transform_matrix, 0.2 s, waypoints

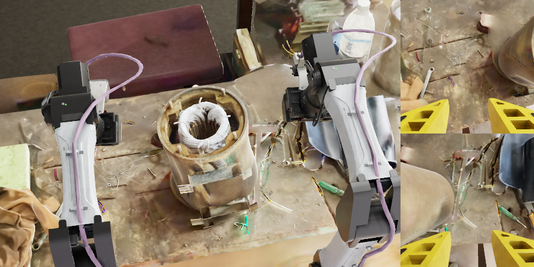R 300 -211 285, 47 7 -88, 0 -100 -8, 37. L 292 208 292, 53 -17 -83, -16 -98 10, 37. Camera -599 120 1261, 66 -9 -74, -13 -99 0
right matrix: 0.880 -0.003 0.474 0.300 -0.039 -0.997 0.066 -0.211 0.473 -0.076 -0.878 0.285; gripper: 0.037
left matrix: 0.831 -0.161 0.533 0.292 -0.082 -0.982 -0.168 0.208 0.550 0.096 -0.829 0.292; gripper: 0.037

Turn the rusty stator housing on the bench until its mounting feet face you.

right matrix: 0.849 -0.001 0.529 0.294 -0.026 -0.999 0.039 -0.236 0.528 -0.046 -0.848 0.313; gripper: 0.038
left matrix: 0.833 -0.065 0.549 0.291 -0.029 -0.997 -0.073 0.241 0.553 0.045 -0.832 0.311
